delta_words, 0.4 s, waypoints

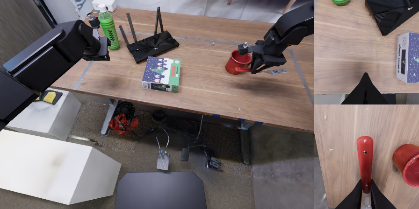R 371 395 382, -1 100 1, 7 -1 100, 13. L -197 390 440, 21 89 41, 98 -19 -9, 0. Base. Camera 516, 0 87 50, 100 0 0

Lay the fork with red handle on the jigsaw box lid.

R left 151 up 3 away 46 tipaway 1 cw 23 tipright 1 close 13 L right 0 tipaway 0 B500500500
